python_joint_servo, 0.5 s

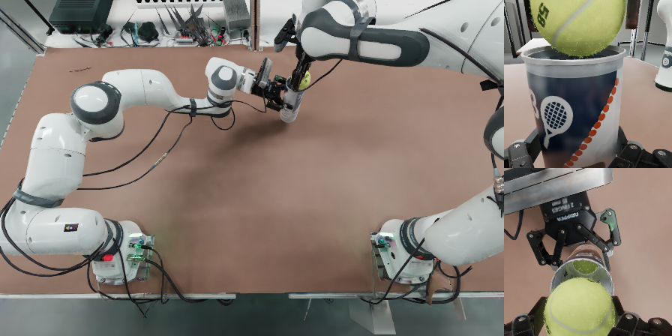R joints 20 17 17 -96 -5 111 -22, 518 -146 287, -2 0 -100, 88 -47 -2, 68. L joints 0 80 -68 -78 -19 149 104, 521 -142 176, -24 -94 -25, -97 25 0, 74. Camera -54 19 936, 35 1 -94, 0 -100 -1
right.servo_j([0.353, 0.291, 0.299, -1.670, -0.081, 1.935, -0.380])
right.gripper.move(0.068)
left.servo_j([0.008, 1.392, -1.181, -1.361, -0.340, 2.599, 1.817])
left.gripper.move(0.074)

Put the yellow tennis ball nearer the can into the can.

right.servo_j([0.365, 0.313, 0.295, -1.667, -0.099, 1.969, -0.348])
right.gripper.move(0.028)
left.gripper.move(0.034)
